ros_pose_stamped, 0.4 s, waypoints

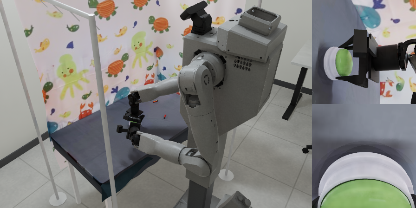R 590 -79 39, 2 1 -100, 100 2 2, 78. L 486 78 161, 75 -62 -22, -2 -36 93, 89. Base. Camera -483 1163 1309, 48 -67 -56, -81 -58 0
right_pose: {position: {x: 0.5903, y: -0.0790, z: 0.0394}, orientation: {x: 0.698, y: 0.716, z: 0.012, w: 0.003}}
right_gripper: {position: 0.0782}
left_pose: {position: {x: 0.4856, y: 0.0776, z: 0.1613}, orientation: {x: 0.748, y: 0.226, z: 0.348, w: 0.519}}
left_gripper: {position: 0.0893}
base: {forward: 0.0000, left: 0.0000, turn_left: 0.000}

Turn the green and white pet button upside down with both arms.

right_pose: {position: {x: 0.5863, y: -0.0819, z: 0.0565}, orientation: {x: 0.651, y: 0.747, z: 0.128, w: 0.040}}
right_gripper: {position: 0.0734}
left_pose: {position: {x: 0.4824, y: 0.0603, z: 0.1606}, orientation: {x: 0.731, y: 0.238, z: 0.332, w: 0.546}}
left_gripper: {position: 0.0892}
